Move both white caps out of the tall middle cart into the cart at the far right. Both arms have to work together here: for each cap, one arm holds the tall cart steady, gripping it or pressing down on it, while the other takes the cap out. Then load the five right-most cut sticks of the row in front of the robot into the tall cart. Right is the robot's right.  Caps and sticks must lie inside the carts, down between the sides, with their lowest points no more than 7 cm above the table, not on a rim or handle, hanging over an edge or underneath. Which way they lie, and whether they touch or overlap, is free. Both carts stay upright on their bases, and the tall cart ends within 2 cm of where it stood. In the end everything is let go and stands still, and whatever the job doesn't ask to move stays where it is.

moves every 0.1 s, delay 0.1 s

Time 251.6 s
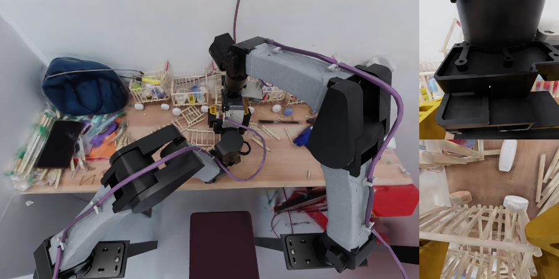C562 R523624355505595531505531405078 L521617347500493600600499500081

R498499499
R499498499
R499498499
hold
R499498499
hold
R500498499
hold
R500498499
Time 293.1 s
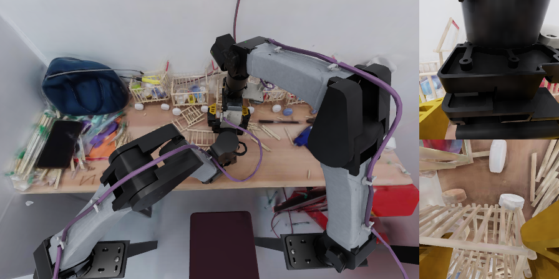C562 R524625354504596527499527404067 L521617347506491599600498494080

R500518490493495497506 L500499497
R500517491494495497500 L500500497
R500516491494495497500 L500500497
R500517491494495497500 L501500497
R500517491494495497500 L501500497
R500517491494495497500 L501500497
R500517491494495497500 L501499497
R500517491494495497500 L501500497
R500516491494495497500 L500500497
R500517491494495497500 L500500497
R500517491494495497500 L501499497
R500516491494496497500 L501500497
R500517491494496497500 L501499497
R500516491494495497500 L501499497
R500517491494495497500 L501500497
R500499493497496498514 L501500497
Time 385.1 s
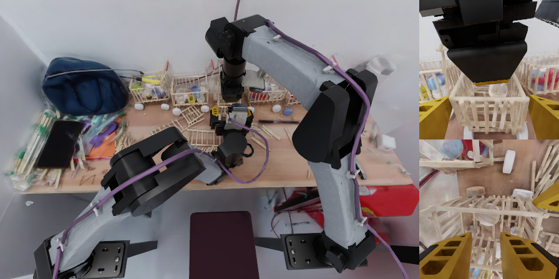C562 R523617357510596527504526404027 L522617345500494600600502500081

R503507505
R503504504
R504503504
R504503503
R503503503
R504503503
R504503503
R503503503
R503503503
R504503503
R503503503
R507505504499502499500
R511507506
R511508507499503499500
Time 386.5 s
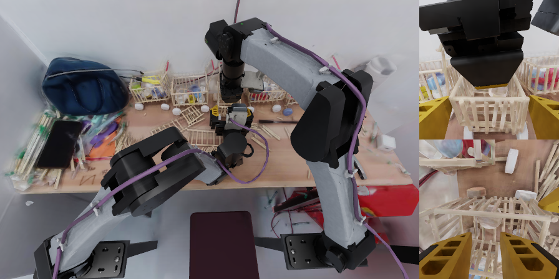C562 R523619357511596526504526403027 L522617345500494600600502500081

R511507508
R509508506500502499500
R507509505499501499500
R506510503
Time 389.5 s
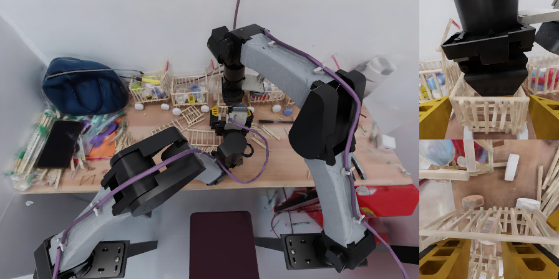C562 R525623358512596524502524403032 L522617345500494600600502500081

R500496497500499499505
R500496498
R500496499
R500496500
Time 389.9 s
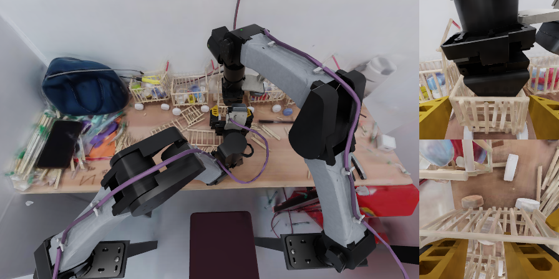C562 R525623358512596524502524403036 L522617345500494600600502500081

R500495501501500500500
R500495501
R501495501
R500495501
R500495501
R500495501
R500495501
R500495501
R500495501
R500495501
R500495501
R501495501
R501495501
R500495501
R500495501
R500495501
R501501501
R501505501499500499500 L500500499
R501506500
R501509500
R501512500498500498500
R501515500498500498500
R502516500497500498500
R501514500498500498500
R501510500
R501510500
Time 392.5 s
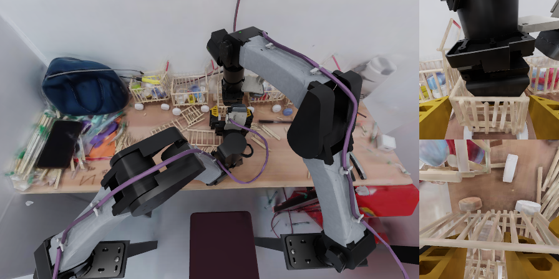C562 R526624358514596523502523403036 L522617345500494600600502500081

R500508500
R500507500
R500506500
R500506500
R500506500
R500506500
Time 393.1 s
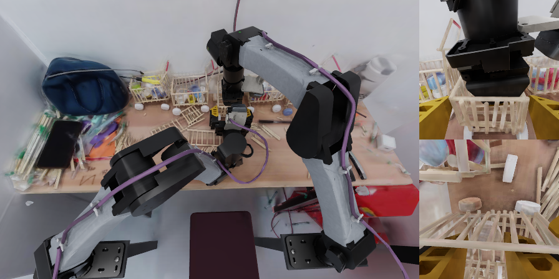C562 R526624358514596522503522403036 L522617345500494600600502500081

R500506500
R500506500
R500506500
R500506500
R500506500
R500506500
R500505500
R500505500
R500505500
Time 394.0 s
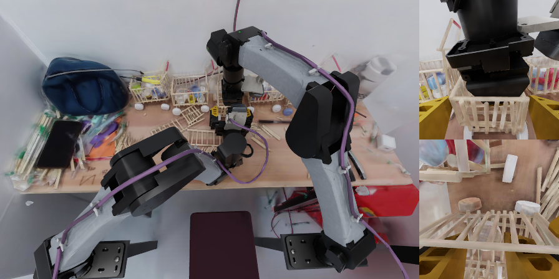C562 R526624358514597522503522402036 L522617345500494600600502500081

R500505500
R500505500
R500508500
R501511500 L500500499
R501511500
R501512499
R501511499
R501510498
R501509498
R501509498
R501509499
R501509499
R501509499
R500509500
R501509499
R501509500
R501509500
R501509500
R501509500
R501509500
R501509500
R501509500499500499495
R501509500499500499495 L500500499
R501508500499500500492
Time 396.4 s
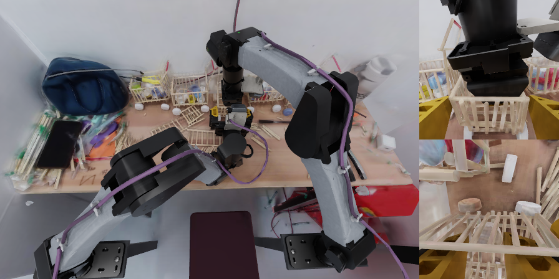C562 R526626357515597521503521402032 L522617345500494600600501500081

R500505501500500500492
R500505501500500500492
R500505501500500500492
R500505501500500500495
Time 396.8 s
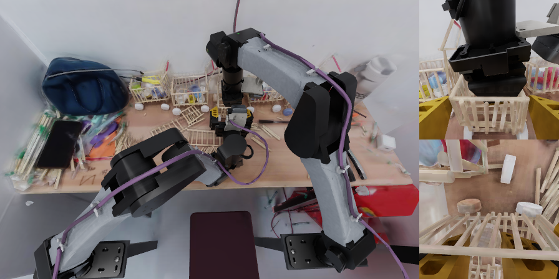C562 R526626357515597521503521402029 L522617345500494600600501500081

R500505501500500501495
R500505501500500501506
R500505501
R500506500
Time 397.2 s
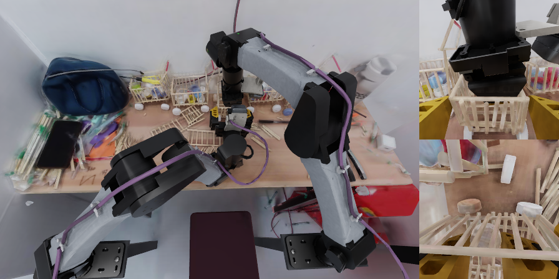C562 R526626357515597521503521402029 L522617345500494600600501500081

R500505500
R500506500
R501506500
R500506500
R499491501502500502500 L500500500
R497476501505499504500 L500500499
R496461502508499505500
R495447502511499507500
R495438502513499508500
R495426501515499510500
R496424499516499510500
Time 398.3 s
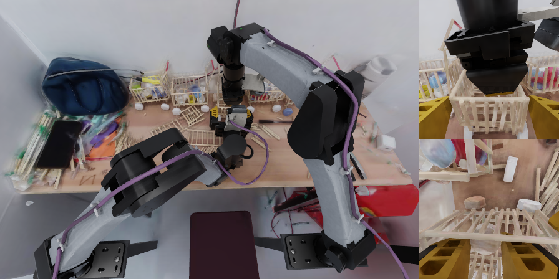C562 R526618358512596526502526403029 L522617345500494600600502500081

R497429498515499509500
R498446497511499507500
R498456496509499506500
R498460496508499506500
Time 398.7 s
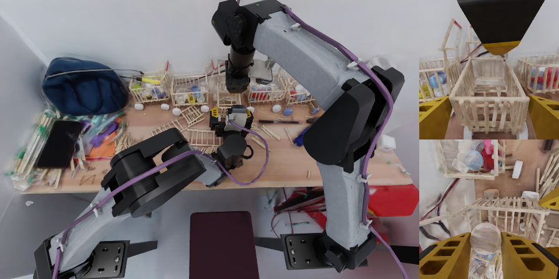C562 R526606358508594534501534406029 L522617344500494600600502500081

R498461496508499506500
R497466496507499505500
R497473497506499504500
R497480497504499503500
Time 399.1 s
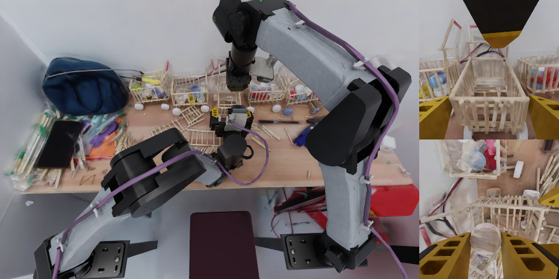C562 R526604358507593536501536407029 L522617344500494600600502500081

R497483497504499503500
R497486498503499503500
R496489498503499502500
R496490498502499502500
R496493498
R496493498
R496493498
R496493498
R496492498
R496493498
R496491499502499502500
R496491499502499502500
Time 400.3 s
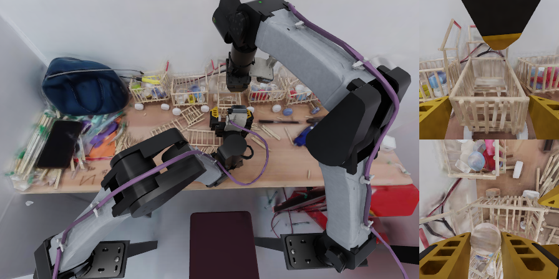C562 R526605358507593535501535406029 L522617344500494600600502500081

R496490499502499502500
R496490499502499502500
R496490499502499502500
R497490499502499502500
R496490499502499502500
R497490499502499502500
R497490499502499502500
R497490499502499502500
R497490499502499502500
R498485499503499503500
R498479499504499503500 L500500499
R500465497507500505500
R500450496510500507500
R501451496510500507500
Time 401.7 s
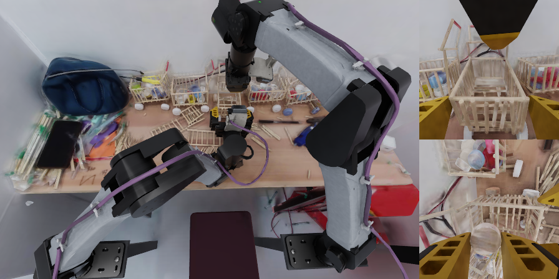C562 R525602358506593537501537407029 L522617344500494600600502500081

R503446494511499507500 L499500500
R505447493511499506500 L498500501
R506453494510499506500 L498500502
R517456497509498502500 L496499504500501500500
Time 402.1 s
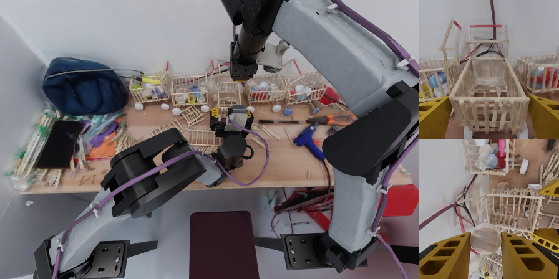C562 R526588356501589546498546411029 L522617344500494600600502500081

R527460500508497499500 L495499506500502500500
R539471506506496493500 L494499507500503500500
R550479510504496489500 L495499508500504500500
R552484511503496488500 L495499510501504499500
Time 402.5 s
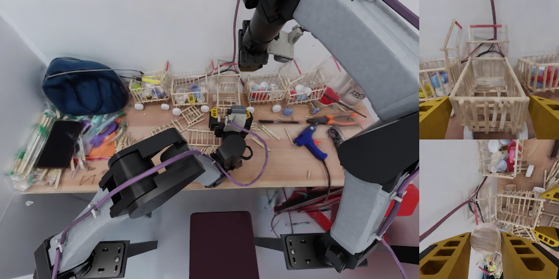C562 R530581357500586550502550414029 L521617344501494600600502499081

R553488509501495486500 L495498511501504499500
R552489506499494485500 L495498511501504499500
R551489504499494485500 L495498510501504499500
R554490502497494484500 L495498510501504499500
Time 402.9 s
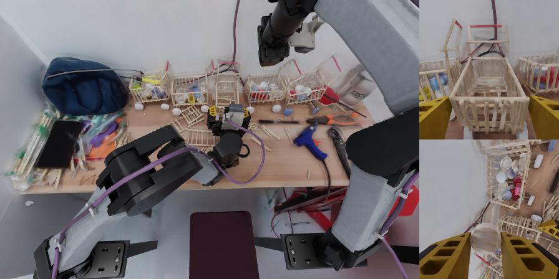C562 R546581362510586550512549414029 L520617345503495600600503497081

R555490501497494484500 L495498510501504499500
R554490500496494484500 L495498510501504499500
R555491499495494484500 L495498509500504499500
R555492498494494485500 L495498509500503499500
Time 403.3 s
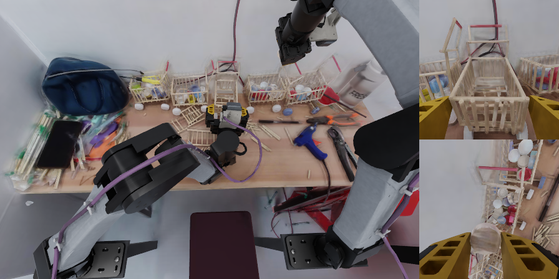C562 R560581364519586547523543413029 L519617347505495600600503495081

R550493498495494486500 L496497508500503499500
R548498500494496488500 L498497507501503499500
R547504501493497489500 L498498506
R543512504492500491500 L499498506
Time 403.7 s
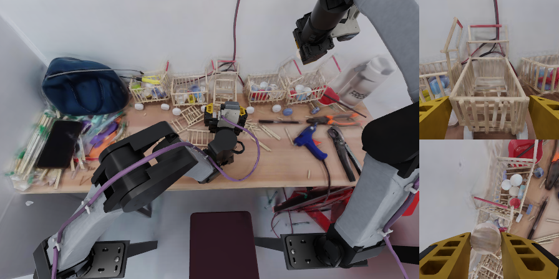C562 R572581364525586544529537412029 L518617347506495600600503494081

R539520507492502493500 L499497506
R535528509491504495500 L499497506501502499514
R532533509490505496500 L499497506501502499513
R531529508492505497500 L499494506502502497508
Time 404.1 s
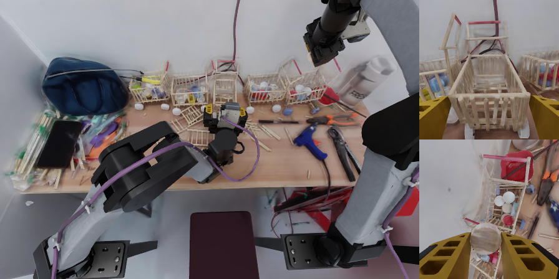C562 R583587367531587538528530409029 L518621347506499600600507494093

R530525506493505498500 L500485507504502494500
R525518503494504498500 L500482507505502492500
R520514502495503498500 L500481507506502492500
R514510500496501498500 L501478505506502491500
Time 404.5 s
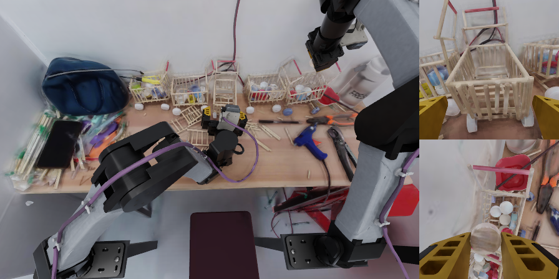C562 R588592370533588534524527407029 L518623347506501600599510494093

R511508498496501498500 L501476503505502490500
R511506498497501498500 L501474499504502490500
R511506497497501498500 L501469496504502489500
R511506497497501498500 L503463497505502487500
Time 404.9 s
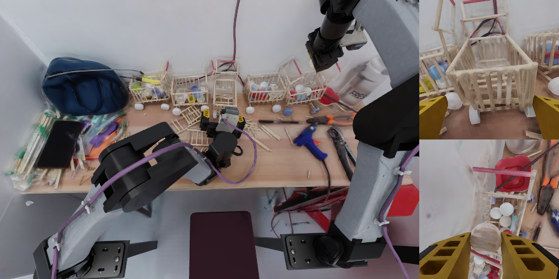C562 R588593370533588534525526407029 L516625346506504600599513493093

R511507496496501498500 L503460498506501486500
R511507496496501498500 L505460497506501485500
R511507496496501498500 L505460496506501485500
R511507496496501498500 L505461497506501485500
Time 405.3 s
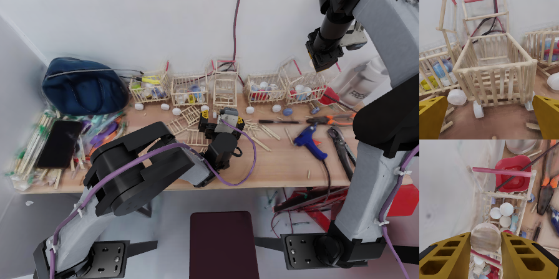C562 R588593370533588534525526407029 L516625343507507599599515492093

R511507496496501498500 L503460498506500485500
R511507496496501498500 L502460499506499485500
R510507497496501499500 L502461500506499485500
R507506498497500499500 L503462502507499484500
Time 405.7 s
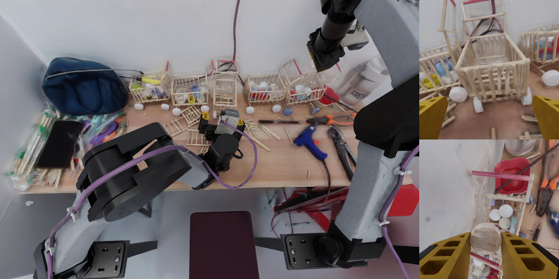C562 R590593369534588533524526406029 L516624341508509599598515491093

R503506498 L502464504508499485500
R500503499 L502465504508499485500
R499503499 L502464505508499485500
R499503499 L502464505508499485500
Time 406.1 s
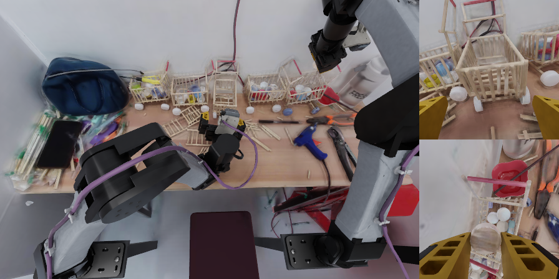C562 R591594369535588532524524406029 L516623341508510599599514491093

R499503499 L502464505508499485500
R499503499 L502464505508499485500
R499503499 L502464505508499485500
R499503499 L502465505508499485500
R499503499 L502469504507499487500
R499503499 L502477503506499490500
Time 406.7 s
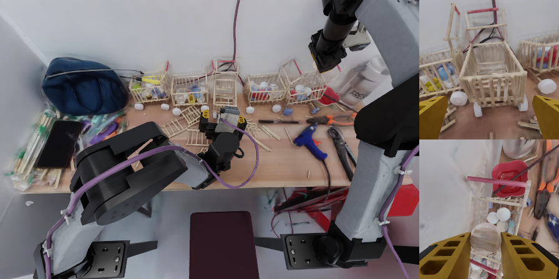C562 R591594369535588532524524406028 L516620341508507599599510491093

R499503499 L502483503505499492500
R499503499 L502485503505499493500
R499503499 L502485503504499493500
R499503499 L502485503504500493500
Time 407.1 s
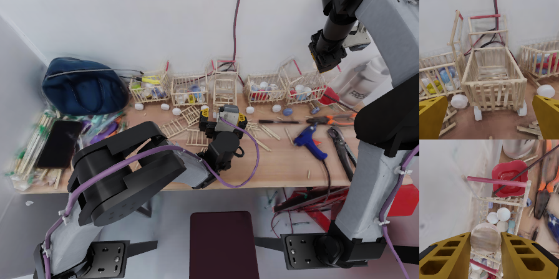C562 R591594369535588532524524406028 L516618341508506600599508492093

R499503499 L502485503504500493500
R499503499 L503485503504500494500
R499503499 L503485503504500494500
R499503499 L503485503504500494500
R499503499 L503485503504500494500
R499503499 L503485503504500494500
R499503499 L503485503504500494500
R500506500498500500500 L503485500504500494500
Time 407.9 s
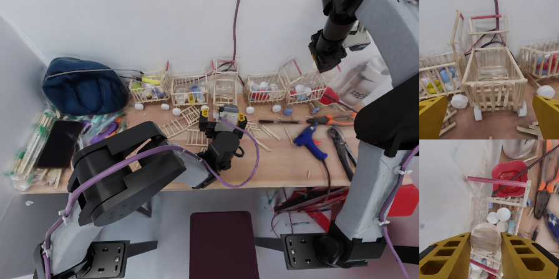C562 R591594369535588532524524406028 L516618341508505600600506492093

R501508500 L503485496503500495500
R504516501496501500500 L501486487502500495500
R507522502495502500500 L499488479500500496500
R510528503493503500500 L497491470498500497500
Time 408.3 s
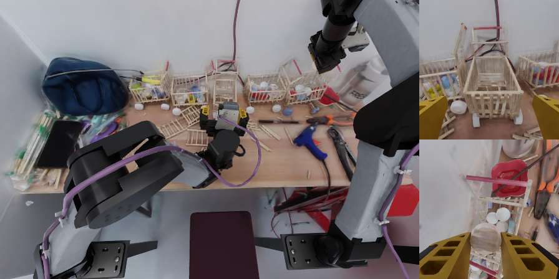C562 R592596369535589530524522406028 L517612340508502600600501492093

R511529502493503500500 L495494467496500499500
R509523502495502500500 L493496469493500500500
R507514502497502500500 L491499473491499502500
R504511502 L488502476488499505500
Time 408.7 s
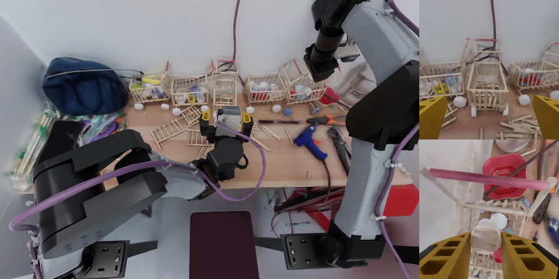C562 R594605370536591522522515404028 L517604330509503600599493491093

R503513502497501500500 L486506478486499507500
R502515502497501500500 L482507482485500510500
R502516502497501500500 L478508486484500511500
R502511502 L471507494483501514500
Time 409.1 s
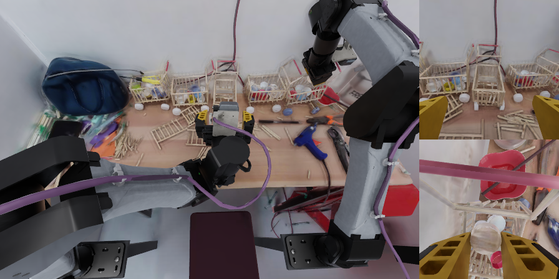C562 R594609369536592519522511403028 L514596325509511599599491492093

R502510504 L467506500482503516500
R502510504 L463506504482505517500
R502510503 L460508505481506517500
R502511503 L472517501483507515500
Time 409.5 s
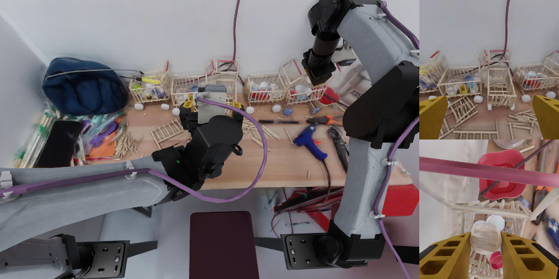C562 R594609369536592519522511403028 L503586327508521597600495493093

R502511503 L473519496482508514500
R502511503 L471518494481509514500
R502510503 L473517494483507512500
R502511502 L469512491483507511500
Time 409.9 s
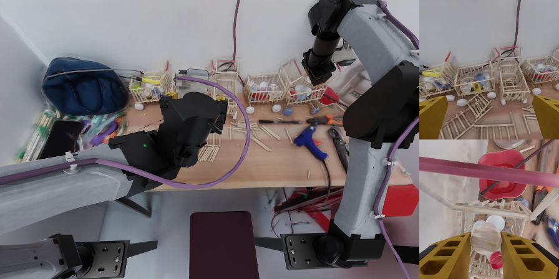C562 R594609369536592519522511403028 L495584327511531595599500489093

R502511503 L468512486482507510500
R502511503 L471514486483507510500
R502509504 L469511483483507509500
R502508504 L468511480482507508500
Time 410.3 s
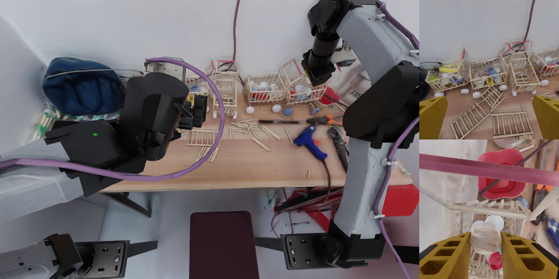C562 R594609369536592518522510403028 L483580324512541590599501486093

R502508503 L470512479483507508500
R502509504 L469510475483507507500
R502509504 L471510472483507506500
R502508504 L472511472483507506500
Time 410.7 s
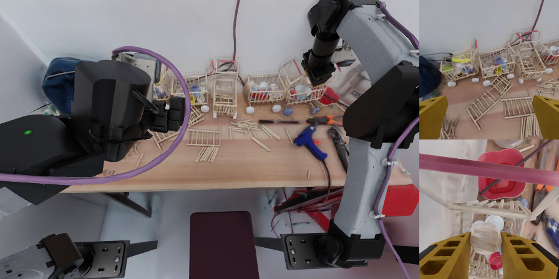C562 R594609369536592518522510403028 L472578318513551585599501484093

R502509504 L482512479486507506500
R502509504 L486513480487507506500
R502509504 L489514481487506505500
R502508504 L488512481488505505500
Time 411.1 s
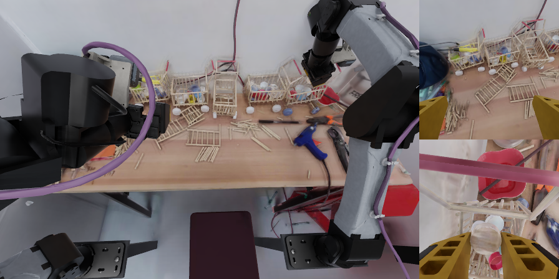C562 R594609369536592518522510403028 L466578313514557581598500482093

R502509504 L489509483490505504500
R502508503 L491508485491505503500
R502508503 L493509488492505503500
R502508504 L494509489492504504500
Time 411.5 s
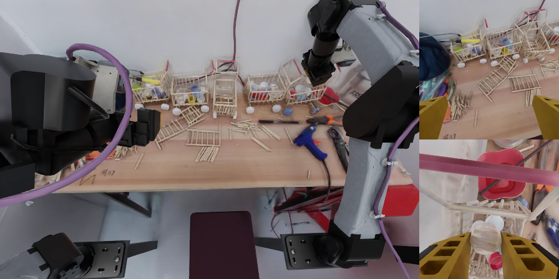C562 R594609369536592518522510403028 L462578309515562577598499481093

R502508504 L495509490492504504500
R502508503 L495509490493504503500
R502508504 L495508490493504503500
R502508503 L497507492494504503500
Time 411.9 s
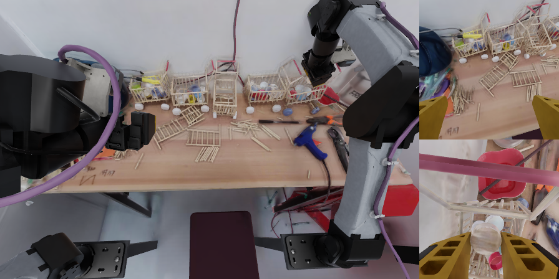C562 R594609369536592518522510403028 L460578306515564575598499481093

R502508503 L499509494494504504500
R502508504 L501509496495504504500
R502508503 L501508497495504503500
R502508503 L501507498496504503500
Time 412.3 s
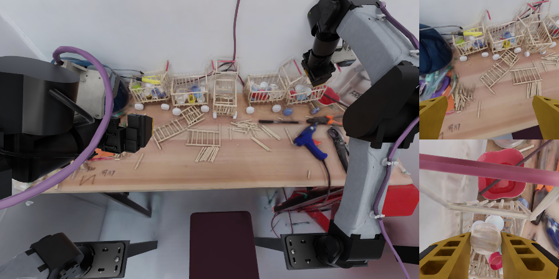C562 R594609369536592518522510403028 L459578305516565574598499480093

R502508504 L501507498496504503500
R502508503 L501507498496504503500
R502508503 L501507498496503503500
R502508503 L501507498496503503500
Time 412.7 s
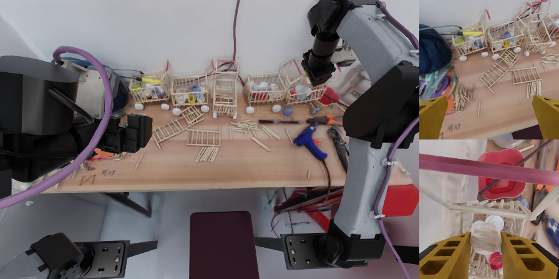C562 R594609369536592518522510403028 L459578305516565574598499480093

R502508503 L501507498496503503500
R502508504 L502507498496503503500
R502508504 L502507498496503503500
R502508504 L502507498496504503500
R502508504 L502507498496504503500
R502508503 L502507498496504503500
R502508503 L501507498496503503500
R502508503 L501507498496503503500
R502508503 L501506498496503502500
R502508503 L501506499496502502500
R502508503 L501505499497502502500
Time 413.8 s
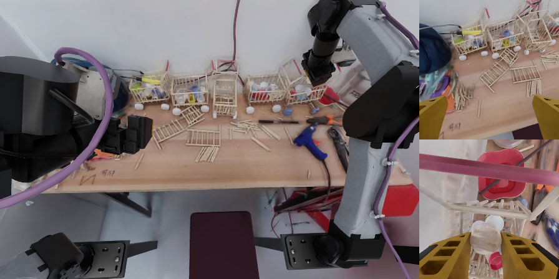C562 R594609369536592518522510403028 L459579305516566574598499479093

R502508503 L501505499497502502500
R502508503 L501505500497502502500
R502508503 L501505499497502502500
R501508503 L501505499497502502500
R501508503 L501505499497502502500
R501507503 L501505499497502502500
R501506504 L501505500497502502500
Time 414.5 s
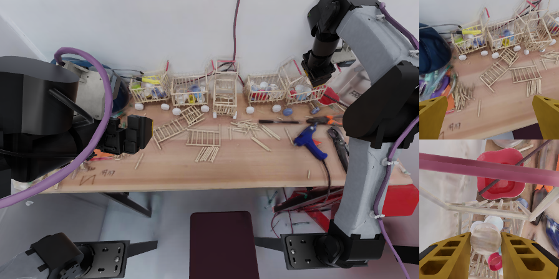C562 R595610368536592517522510403028 L459579305516566573598499479093

R501506504 L501505500497502502500
R501506504 L501504500498501502500
R501506504 L501504500
R501506504 L501504501
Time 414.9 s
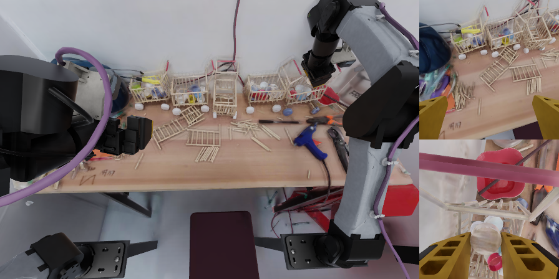C562 R595610368536592517522510403028 L459579305517567573598500478093

R501506504 L502504501
R501506504 L502504501
R501506504 L502504501
R501506504 L502504501
R501507504500500500504 L502504500
R501508505 L502504500
R501508505 L502503500
R501507505 L502503500
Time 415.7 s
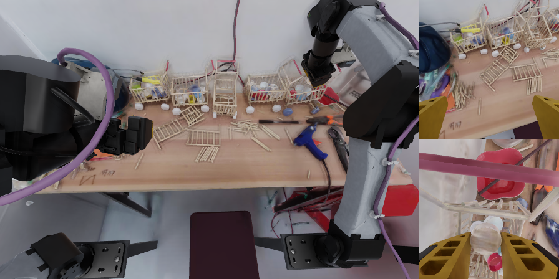C562 R595610368536592517522509403028 L459579305516567572598500478093

R500506505 L502503500
R500504506 L502503500
R500501507502500501514 L502502500
R500499507503500501509 L502502500
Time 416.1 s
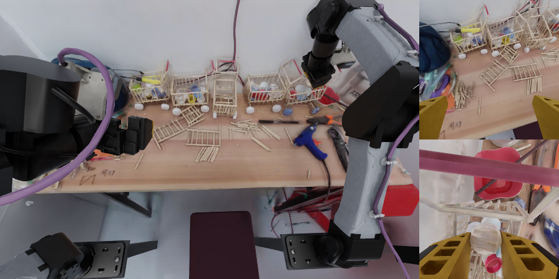C562 R595611367536592515522507403032 L459580305516567572598500478093

R499498508503500501500 L501502500
R499497509504500501500
R499497509504500501500
R499497509504500501500
